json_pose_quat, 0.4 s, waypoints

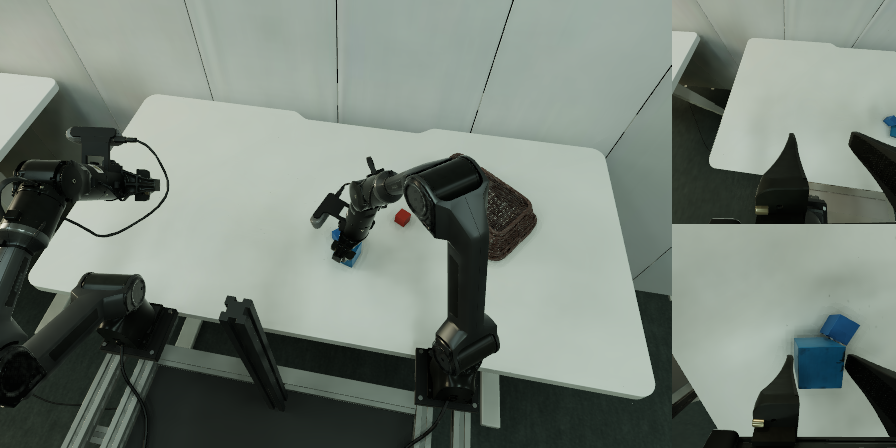R 269 -78 44, 6 17 -98, 94 -35 0, 68. L 187 328 285, 63 7 -78, 11 -99 0, 69. Camera -279 -140 915, 57 10 -82, 16 -99 -1
{"right": {"position": [0.269, -0.078, 0.044], "rotation": [0.051, -0.819, -0.567, -0.075], "gripper": 0.068}, "left": {"position": [0.187, 0.328, 0.285], "rotation": [0.020, -0.941, -0.050, -0.333], "gripper": 0.069}}

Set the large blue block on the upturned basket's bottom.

{"right": {"position": [0.267, -0.076, 0.027], "rotation": [0.053, -0.814, -0.574, -0.071]}, "left": {"position": [0.187, 0.329, 0.285], "rotation": [0.021, -0.941, -0.050, -0.333], "gripper": 0.070}}
